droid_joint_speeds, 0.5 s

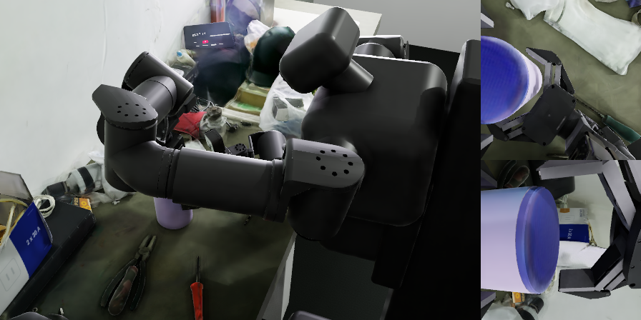R joints 8 -21 23 -108 -13 3 22, 415 -12 91, 64 76 -10, 77 -64 0, 107. L joints -103 16 -103 -101 64 67 -32, 406 -24 152, -2 -14 -99, -100 9 1, 107. Camera -90 791 996, 28 -71 -65, -93 -36 0

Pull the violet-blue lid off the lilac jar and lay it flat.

[0.00, 0.00, 0.00, 0.00, 0.00, 0.00, 0.00, 0.30, 0.00, 0.00, 0.01, 0.00, 0.02, 0.02, 0.02, 0.30]
